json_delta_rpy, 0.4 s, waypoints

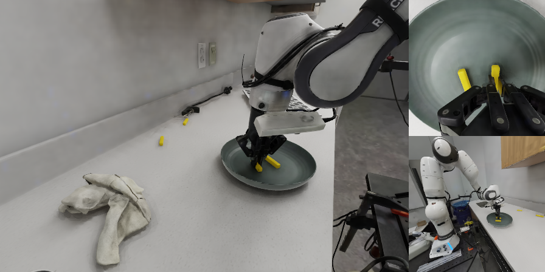R 506 19 21, 6 -6 -100, 76 65 0, 12. Camera 399 485 335, 45 -77 -45, -86 -51 0

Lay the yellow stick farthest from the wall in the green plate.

{"arm": {"position": {"x": 0.1, "y": 0.2, "z": 0.1}, "grip": 0.43}}
